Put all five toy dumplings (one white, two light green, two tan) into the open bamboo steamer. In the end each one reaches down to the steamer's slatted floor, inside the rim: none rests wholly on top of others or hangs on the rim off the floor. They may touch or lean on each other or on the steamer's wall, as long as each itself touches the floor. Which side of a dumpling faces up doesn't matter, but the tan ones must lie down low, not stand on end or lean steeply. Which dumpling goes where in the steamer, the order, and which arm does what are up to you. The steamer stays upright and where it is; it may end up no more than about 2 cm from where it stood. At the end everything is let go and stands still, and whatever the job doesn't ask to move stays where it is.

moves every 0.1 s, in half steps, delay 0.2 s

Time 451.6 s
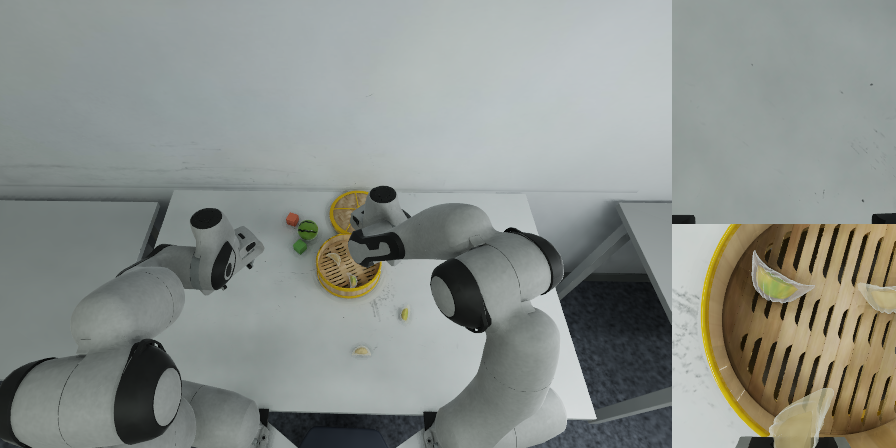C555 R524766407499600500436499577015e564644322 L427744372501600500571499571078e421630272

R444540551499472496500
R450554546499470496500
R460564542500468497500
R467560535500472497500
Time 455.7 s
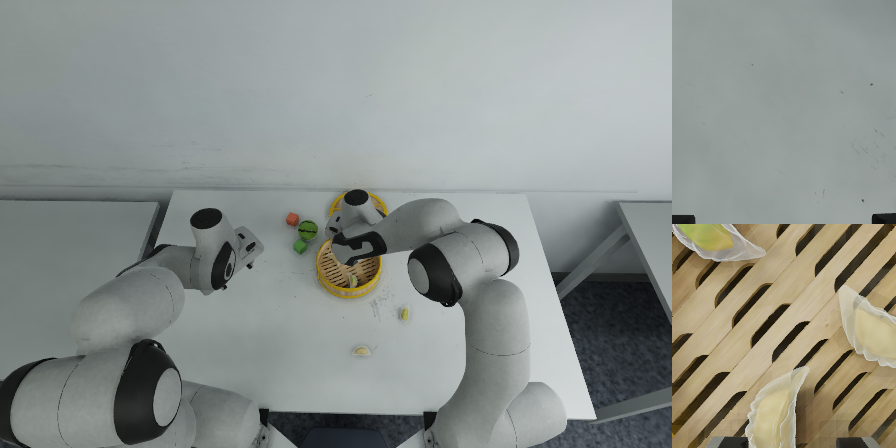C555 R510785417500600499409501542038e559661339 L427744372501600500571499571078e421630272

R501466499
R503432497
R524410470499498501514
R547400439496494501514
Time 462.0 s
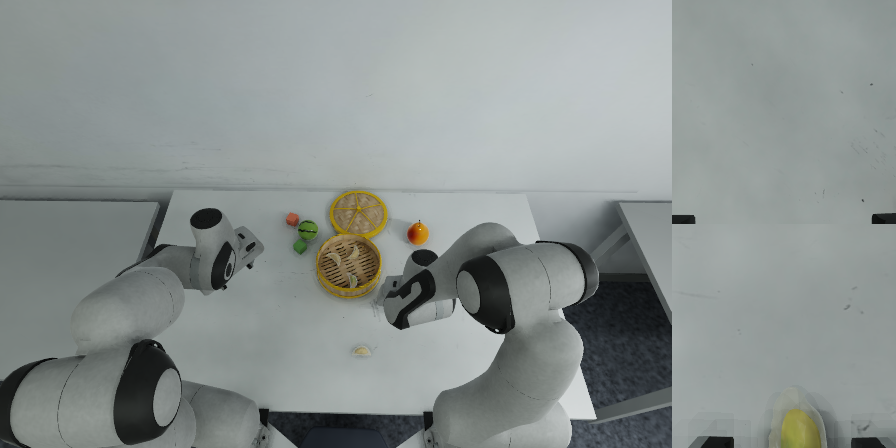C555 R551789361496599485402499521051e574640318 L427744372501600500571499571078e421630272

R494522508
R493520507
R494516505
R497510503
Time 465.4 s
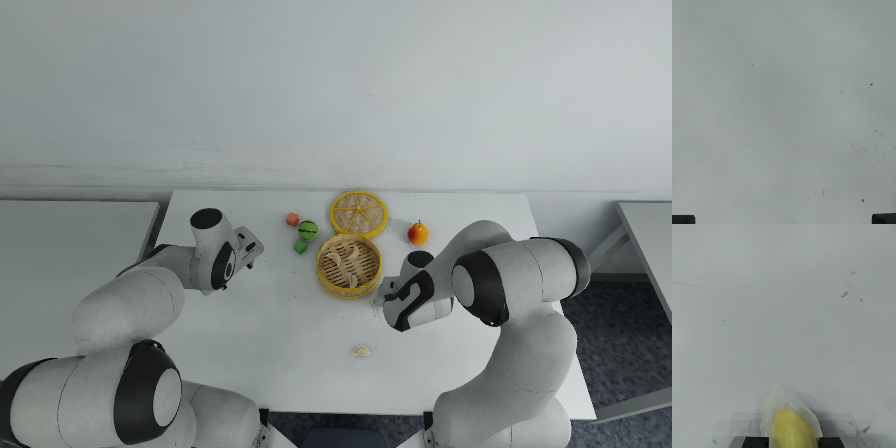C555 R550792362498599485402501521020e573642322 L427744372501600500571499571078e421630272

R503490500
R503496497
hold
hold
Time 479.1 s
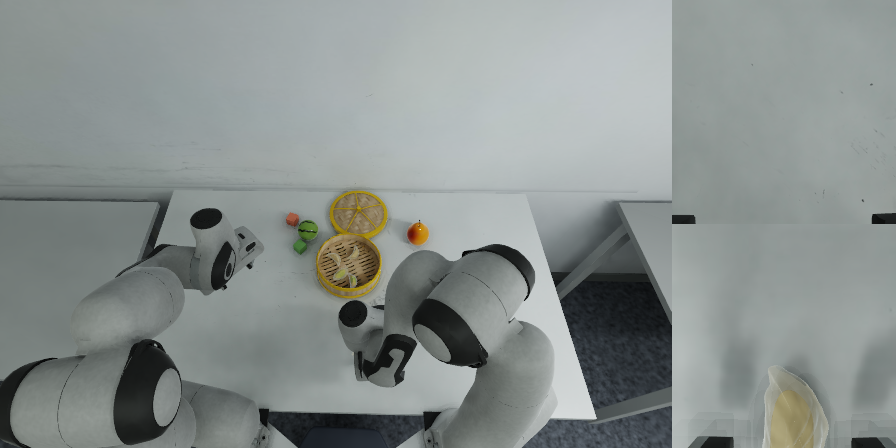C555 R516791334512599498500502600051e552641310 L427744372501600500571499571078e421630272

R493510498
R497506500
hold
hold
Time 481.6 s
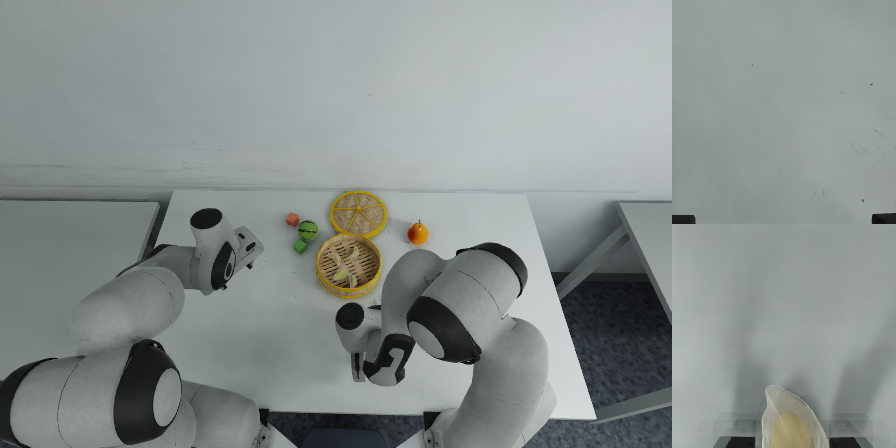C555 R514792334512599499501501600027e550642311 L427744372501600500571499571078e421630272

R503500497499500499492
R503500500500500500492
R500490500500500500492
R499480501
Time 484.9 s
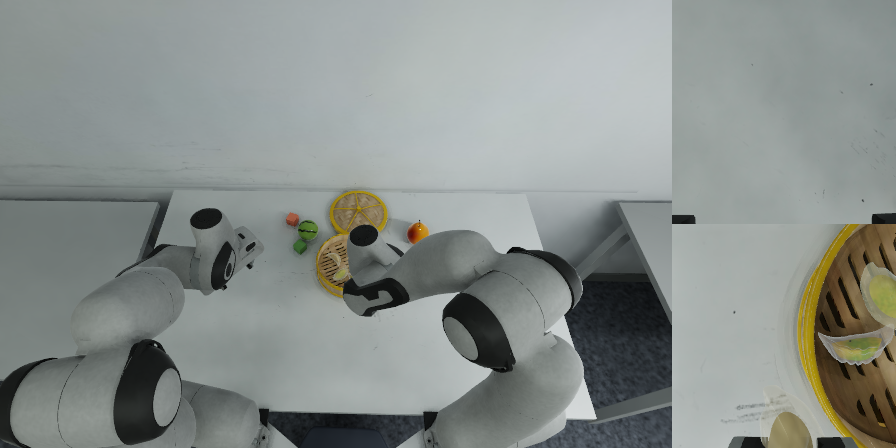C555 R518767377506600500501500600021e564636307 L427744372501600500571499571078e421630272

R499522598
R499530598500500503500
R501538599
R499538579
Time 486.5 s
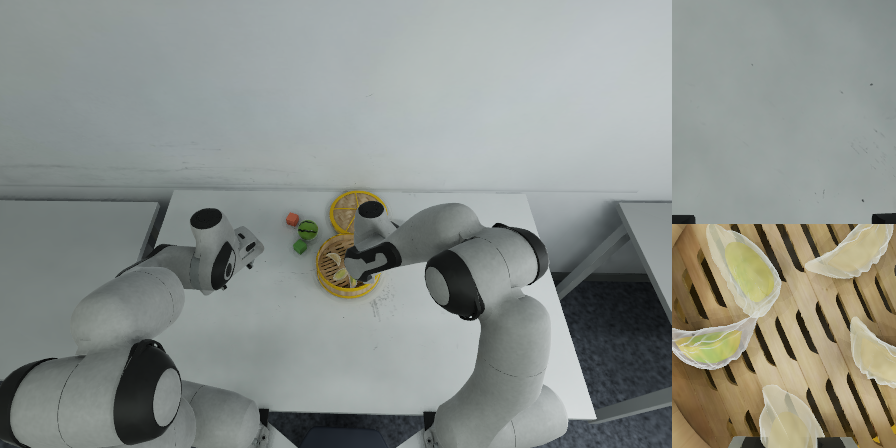C555 R520779401501600497501503600021e563649329 L427744372501600500571499571078e421630272

R497538527
R497534527
R497530527
R497526527506500500517
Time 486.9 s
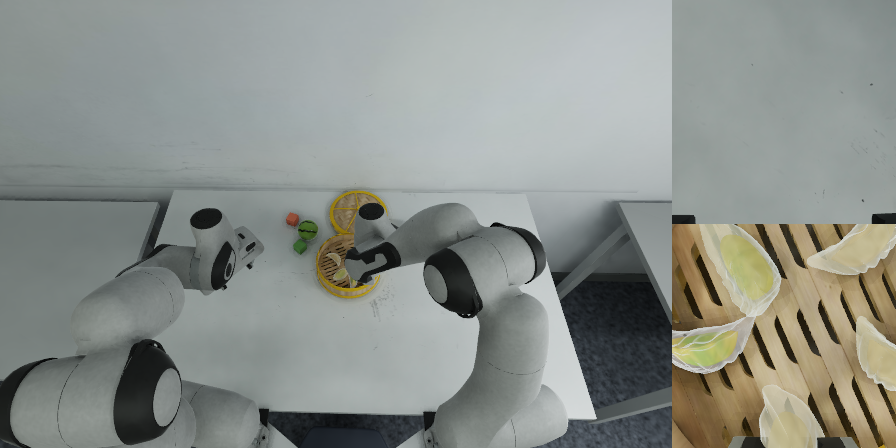C555 R520781401500600497501503600021e563650330 L427744372501600500571499571078e421630272

R497522527506500500517
R497520524504498499512
R498516515
R497510508
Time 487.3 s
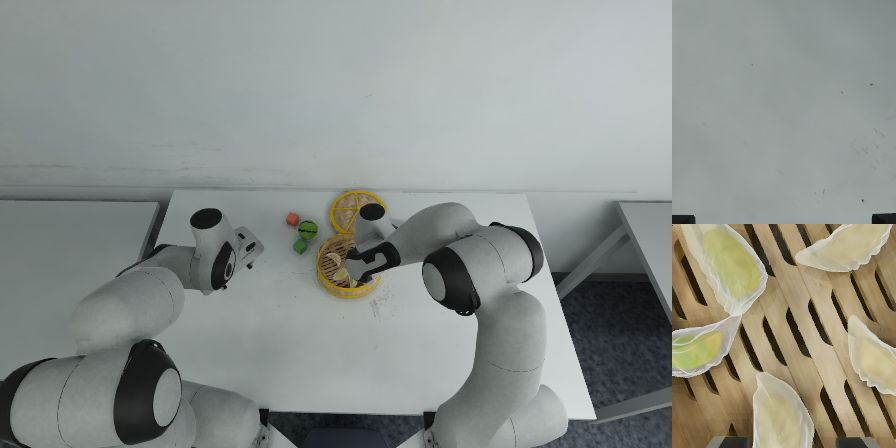C555 R520783403499600498502502600038e563652332 L427744372501600500571499571078e421630272

R497502503
hold
hold
hold
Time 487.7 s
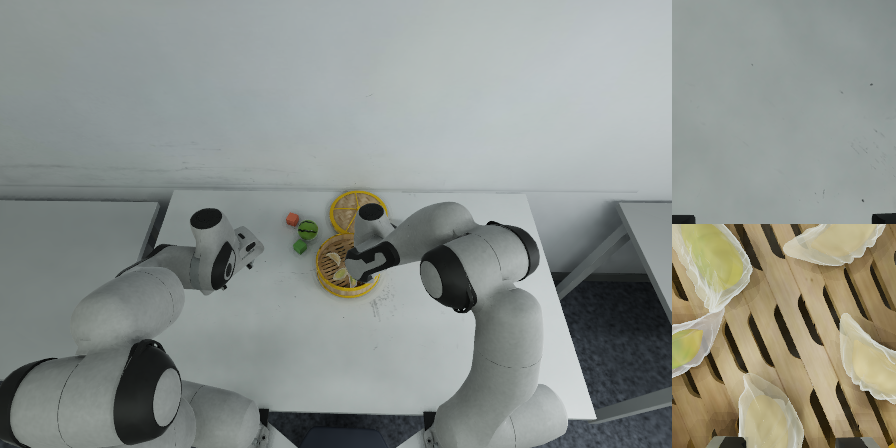C555 R520785405500600498500502600038e563653333 L427744372501600500571499571078e421630272

hold
R499466499
R501430499
R526392490500502500540
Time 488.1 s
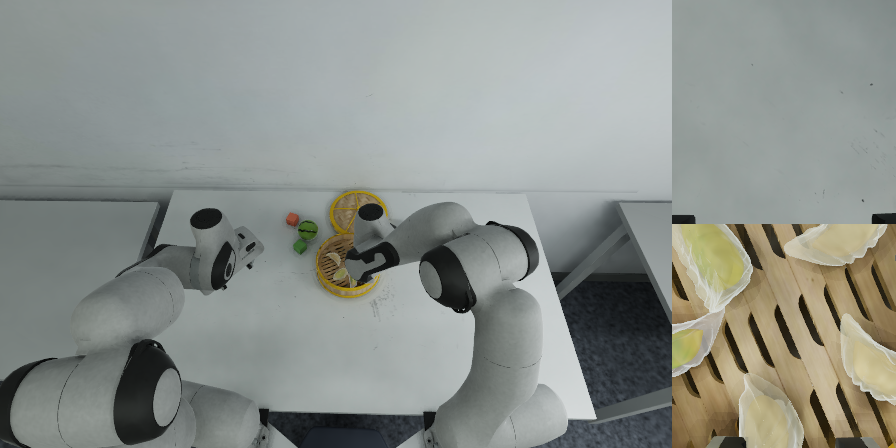C555 R520785405500600499500501600038e562653333 L427744372501600500571499571078e421630272

R552358477500502500540
R591354458497502500526
R585388448496502501505
R605406432493500501500
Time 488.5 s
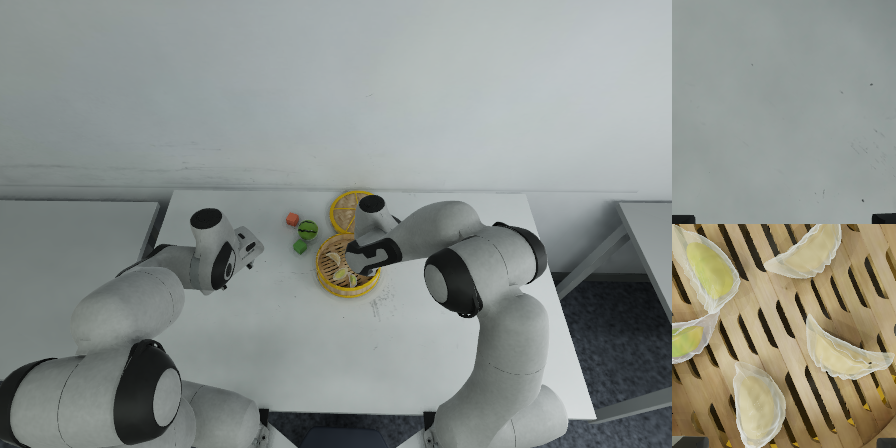C555 R522774408501600502500498600076e564649328 L427744372501600500571499571078e421630272

R600428426493500501500
R598436427491500502500
R593438430493500504500
R591438431494500503500
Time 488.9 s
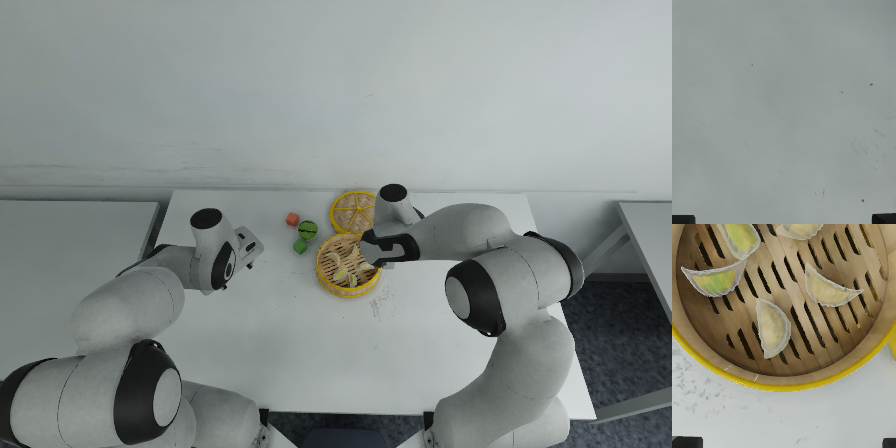C555 R536761405502600502501498600078e570640317 L427744372501600500571499571078e421630272

R588438431494500503500
R574446436494500503500
R567450437494500503500
R560456441494500503500
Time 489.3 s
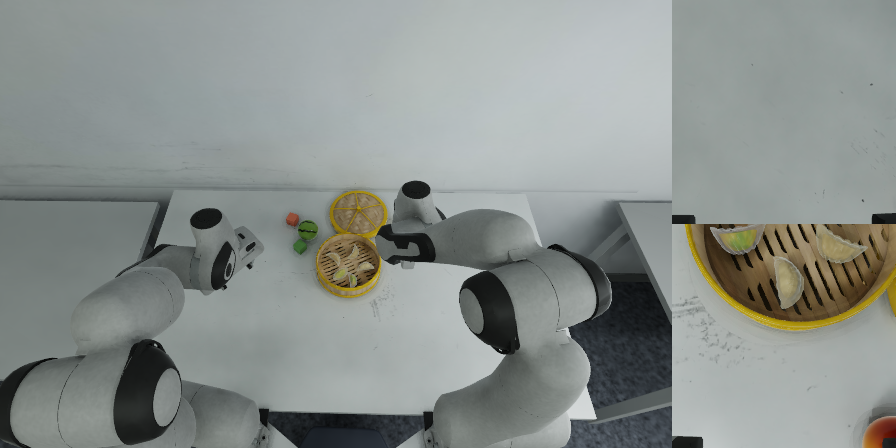C555 R548755402502600502501498600078e573636309 L427744372501600500571499571078e421630272

R554462443496500504500
R539470448496500504500
R535474449496500504500
R529476449493500504500
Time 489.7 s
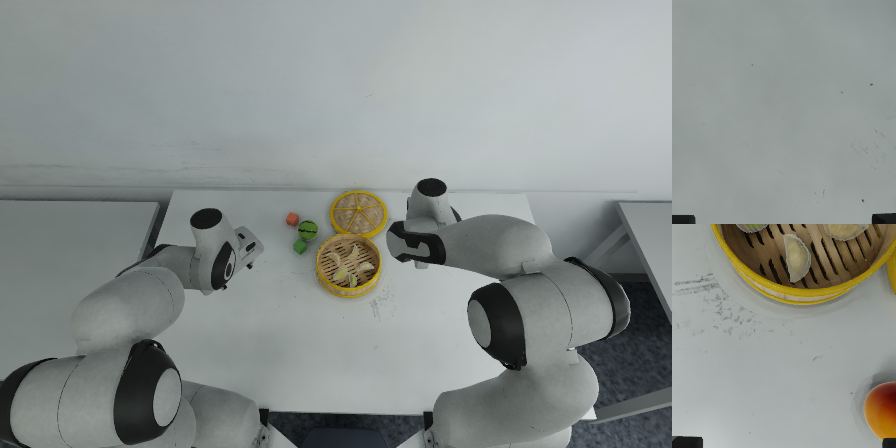C555 R556749399502600502501498600078e574633302 L427744372501600500571499571078e421630272

R528478450493500504500
R528478453494500505500
R525478453496500504500
R523480454496500504500
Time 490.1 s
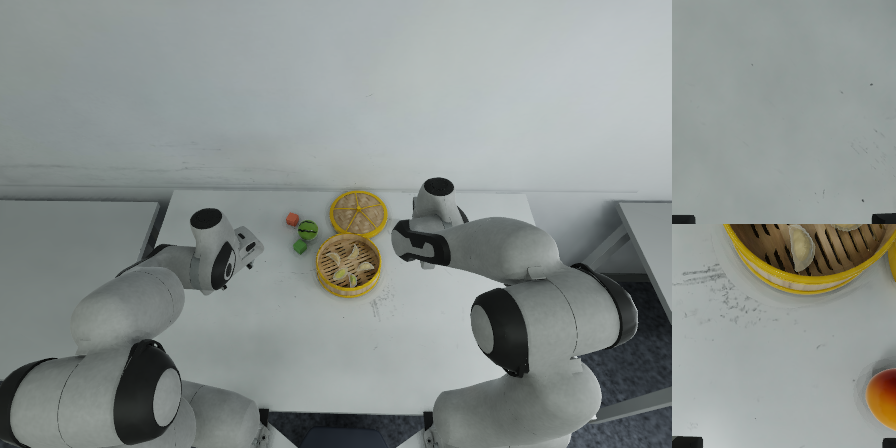C555 R560748398502600501501499600078e575632299 L427744372501600500571499571078e421630272

R522480453494500505500
R522480453494500505500
R519482456494500505500
R515484457496500504500
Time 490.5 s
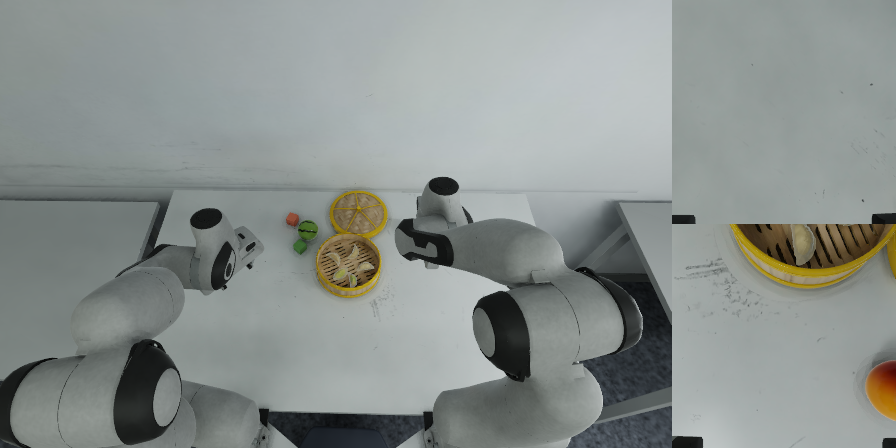C555 R562746397502600501501499600078e575632298 L427744372501600500571499571078e421630272

R511488458496500504500
R508488458496500504500
R508490458494500505500
R508490458494500505500
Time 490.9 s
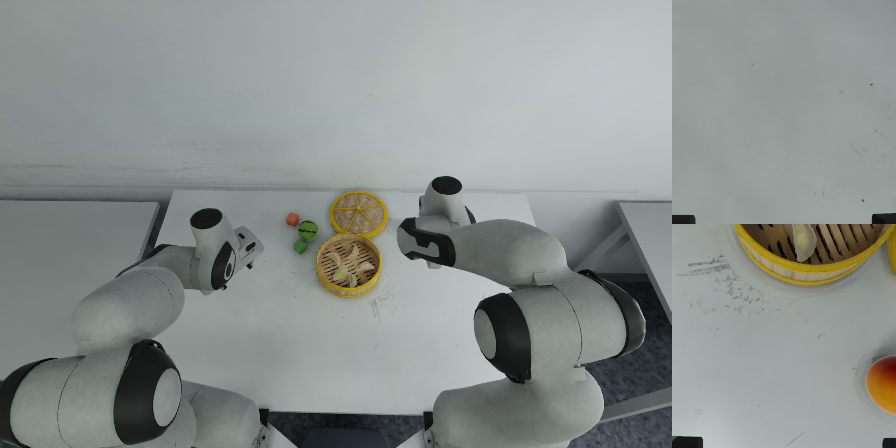C555 R563745397502600501501499600078e575631296 L427744372501600500571499571078e421630272

R507488464
R505486476
R499488487
R496494496
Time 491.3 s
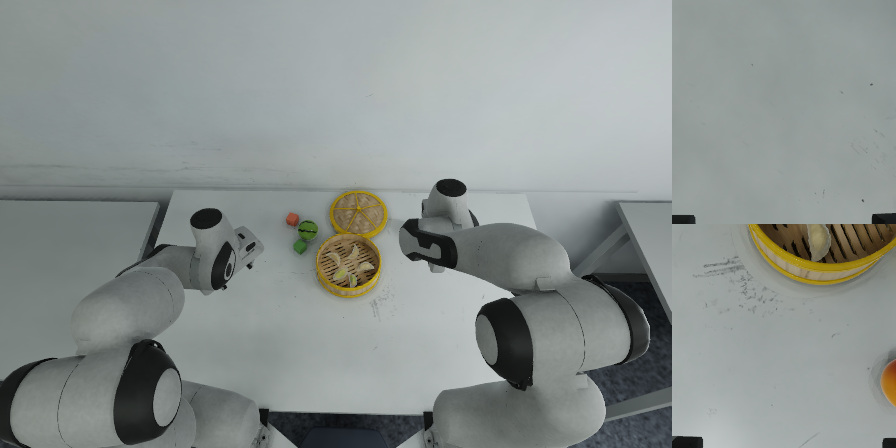C555 R565745393500600499501501600078e575631294 L427744372501600500571499571078e421630272

R494500503
R497504506
R500506506
R501506507
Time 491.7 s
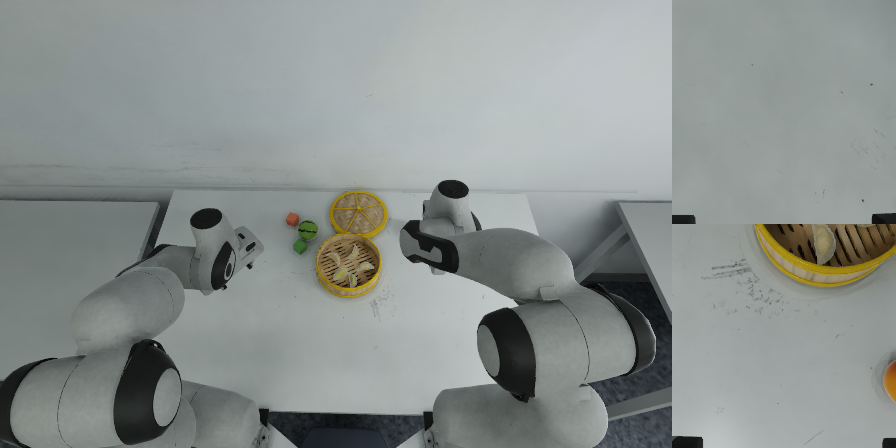C555 R564743391500600499500501600078e575630291 L427744372501600500571499571078e421630272

R501506507
R498506507
R498506507
R498506507
R498504507
R498504507
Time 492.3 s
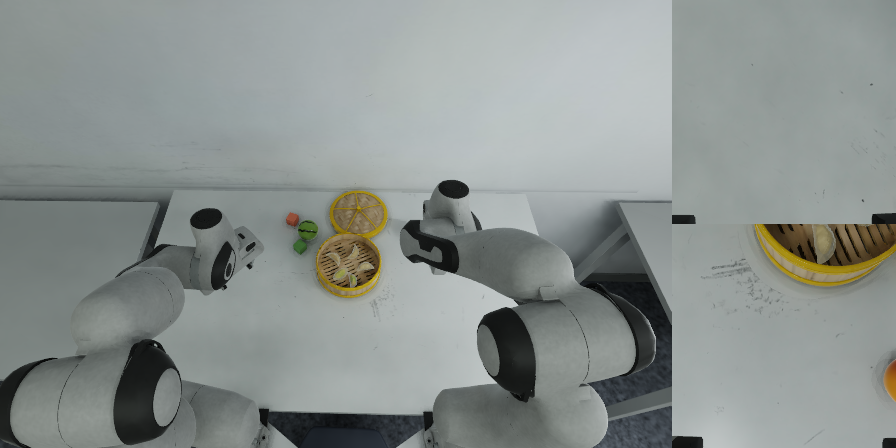C555 R565744391500600499501501600078e575630291 L427744372501600500571499571078e421630272

R498500507
R497498508
R498498507
R498498504
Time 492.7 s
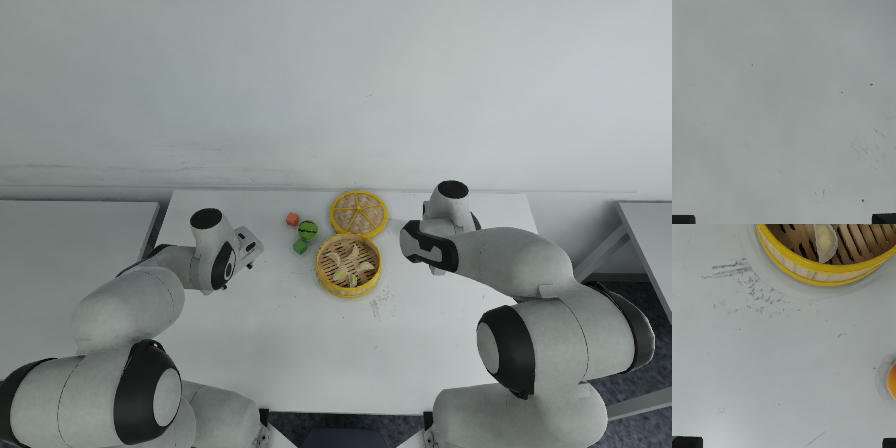C555 R565744391500600498501502600078e575630292 L427744372501600500571499571078e421630272

hold
hold
hold
hold
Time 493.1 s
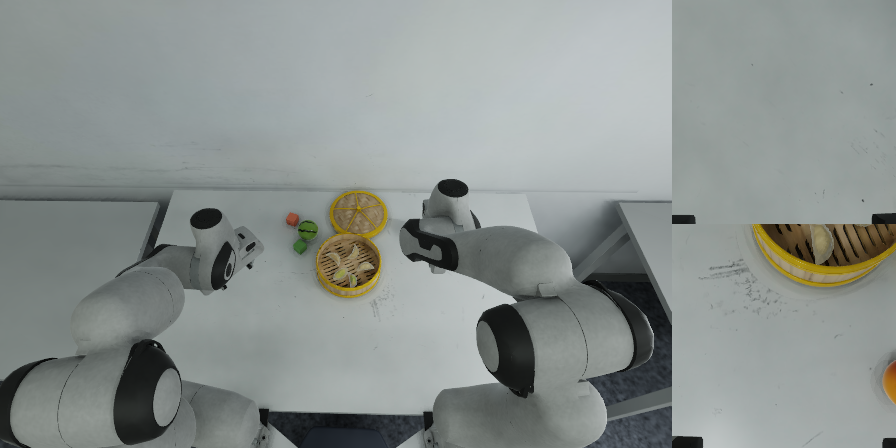C555 R564744392500600499501501600078e575631292 L427744372501600500571499571078e421630272

hold
hold
hold
hold
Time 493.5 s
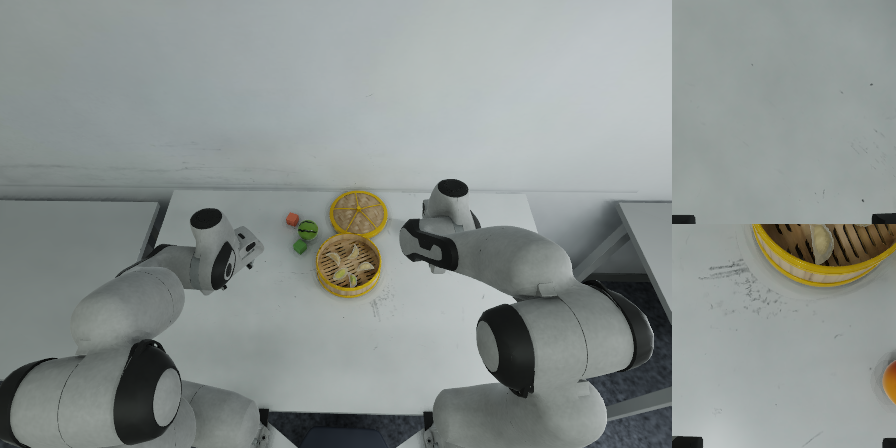C555 R564744392500600499501501600078e575631292 L427744372501600500571499571078e421630272

hold
hold
hold
hold
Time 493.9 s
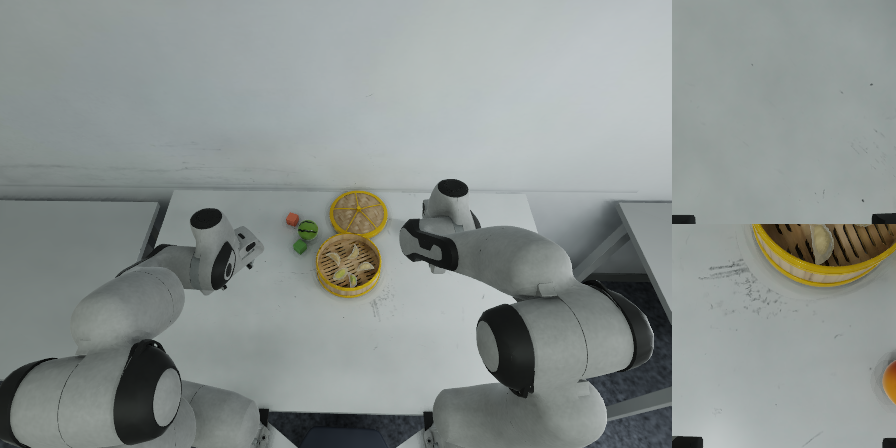C555 R564744392500600499501501600078e575631292 L427744372501600500571499571078e421630272

hold
hold
hold
hold
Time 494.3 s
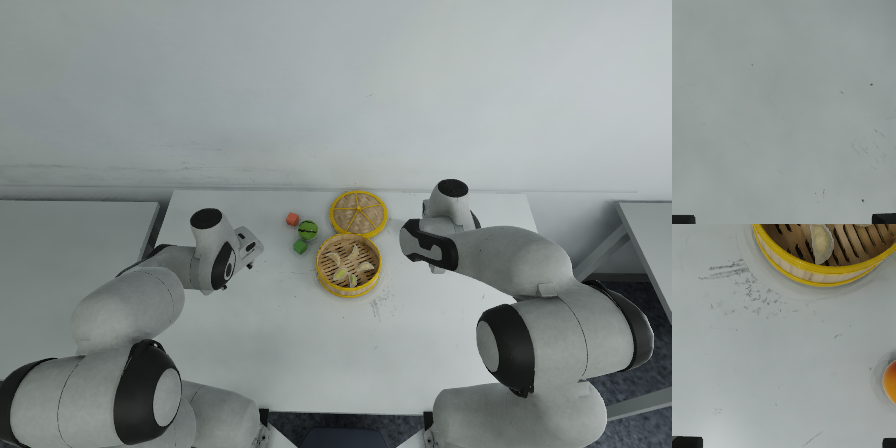C555 R564744392500600499501501600078e575631292 L427744372501600500571499571078e421630272

done
